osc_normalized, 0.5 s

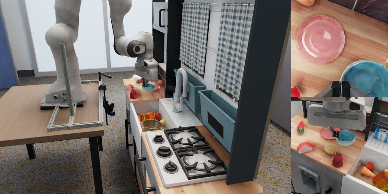R 404 43 59, -2 -5 -100, 34 -94 4, 3. Camera 166 -1171 494, 18 90 -39, 98 -20 -1

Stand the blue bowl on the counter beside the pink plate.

[0.028, 0.049, -0.014, -0.063, 0.010, 0.020, 1.00]
